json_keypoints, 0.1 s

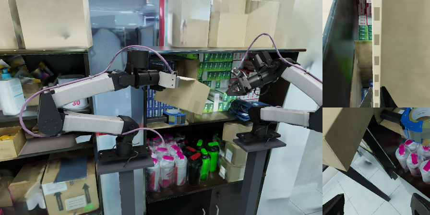R 76 -178 229, 40 77 -50, 71 -61 -37, 60. L 104 96 310, 50 -86 -8, -4 7 -100, 3. Camera -695 352 460, 91 -25 -33, -26 -97 1
{"right": {"points": [27.9, -270.3, 289.6, 47.6, -154.0, 244.0, 104.0, -202.4, 214.8]}, "left": {"points": [43.5, 199.0, 319.7, 103.2, 96.3, 299.0, 104.2, 94.8, 321.6]}}

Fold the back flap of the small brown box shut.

{"right": {"points": [28.6, -270.7, 290.6, 48.9, -154.1, 245.9, 105.5, -202.7, 216.7]}, "left": {"points": [37.3, 232.6, 339.3, 92.4, 128.0, 316.5, 93.6, 126.2, 336.4]}}
